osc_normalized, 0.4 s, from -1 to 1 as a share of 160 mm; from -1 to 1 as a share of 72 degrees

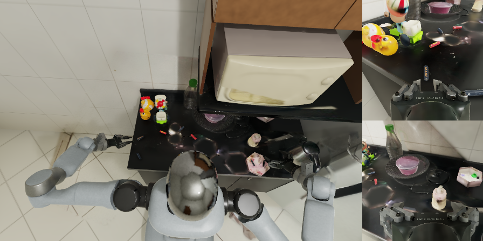R 294 -462 240, 73 32 -61, 38 -92 -3, 102. L 405 366 45, 45 -69 -57, -84 -55 0, 29. Camera -113 34 1262, 49 1 -87, 6 -100 2

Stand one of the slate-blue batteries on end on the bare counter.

[0.000, 0.000, 0.000, 0.000, 0.000, 0.000, -1.00, 0.108, -0.162, -0.120, -0.003, -0.004, -0.006, 0.44]
